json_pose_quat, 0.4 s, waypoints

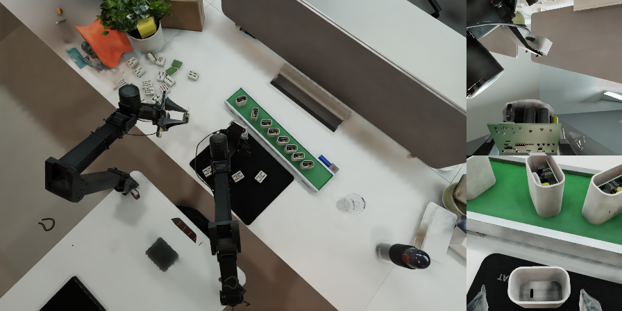R 473 92 64, 80 16 -57, 19 -98 0, 63. L 347 249 235, 61 -78 -17, 79 62 -1, 37. Camera 208 -118 1071, 18 16 -97, 68 -74 0
{"right": {"position": [0.473, 0.092, 0.064], "rotation": [0.044, -0.883, -0.087, -0.459], "gripper": 0.063}, "left": {"position": [0.347, 0.249, 0.235], "rotation": [0.578, 0.333, 0.689, -0.284], "gripper": 0.037}}

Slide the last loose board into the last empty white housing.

{"right": {"position": [0.490, 0.094, 0.032], "rotation": [0.052, -0.882, -0.092, -0.459], "gripper": 0.060}, "left": {"gripper": 0.026}}
